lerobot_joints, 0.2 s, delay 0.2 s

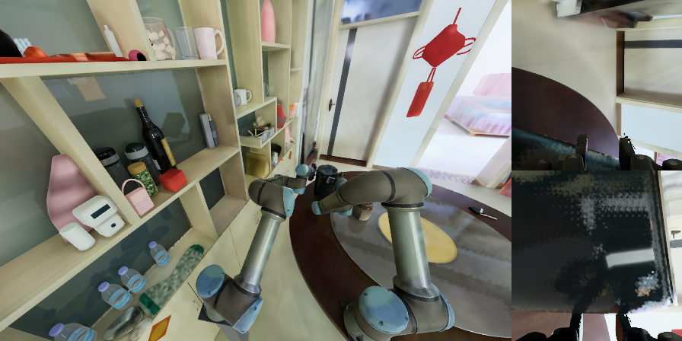R joints -76 -126 -110 30 67 110, 771 -367 179, 90 -19 -40, 36 -22 91, 31. L joints -111 -146 -61 -6 82 92, 849 -212 177, 73 -43 -54, 50 -22 84, 30. Camera -247 21 915, 82 18 -54, 16 -98 -8
{"right_j1.pos": -76.4, "right_j2.pos": -126.2, "right_j3.pos": -110.1, "right_j4.pos": 29.7, "right_j5.pos": 66.8, "right_j6.pos": 109.9, "right_grip.pos": 35, "left_j1.pos": -111.2, "left_j2.pos": -146.1, "left_j3.pos": -61.4, "left_j4.pos": -6.1, "left_j5.pos": 82.1, "left_j6.pos": 91.9, "left_grip.pos": 34}

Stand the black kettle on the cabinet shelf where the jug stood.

{"right_j1.pos": -75.7, "right_j2.pos": -124.2, "right_j3.pos": -109.9, "right_j4.pos": 27.8, "right_j5.pos": 67.1, "right_j6.pos": 110.1, "right_grip.pos": 34, "left_j1.pos": -111.6, "left_j2.pos": -144.3, "left_j3.pos": -61.4, "left_j4.pos": -7.7, "left_j5.pos": 81.5, "left_j6.pos": 91.9, "left_grip.pos": 34}
